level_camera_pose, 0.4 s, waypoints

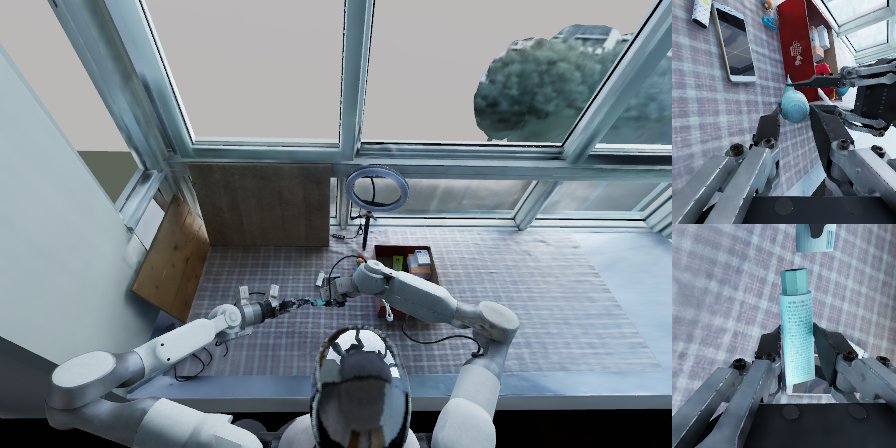R -17 1054 546, -50 85 17, -24 -32 92, 26. L -80 1022 525, 77 45 44, 56 -82 -15, 23. Camera 1199, 2 75 66, 100 -3 0
R496764386450585517476468592026 L480755381577545544556418485023

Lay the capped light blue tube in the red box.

R496764386450585517476468592000 L483759379575543550556418486019
